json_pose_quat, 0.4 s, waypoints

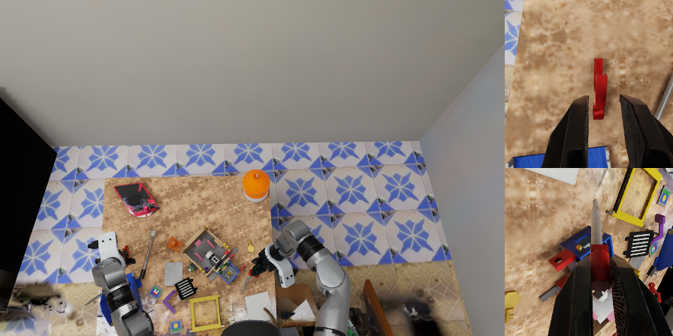R 245 -18 108, -34 54 -77, -40 65 64, 10. L 320 388 72, 49 10 -87, 23 -97 2, 18. Camera 73 13 1146, 44 -3 -90, -3 -100 2
{"right": {"position": [0.245, -0.018, 0.108], "rotation": [0.096, 0.256, -0.904, -0.328], "gripper": 0.010}, "left": {"position": [0.320, 0.388, 0.072], "rotation": [0.020, -0.959, -0.116, -0.258], "gripper": 0.018}}

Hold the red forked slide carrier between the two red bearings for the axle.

{"right": {"gripper": 0.000}, "left": {"position": [0.324, 0.388, 0.062], "rotation": [0.024, -0.960, -0.119, -0.251], "gripper": 0.019}}
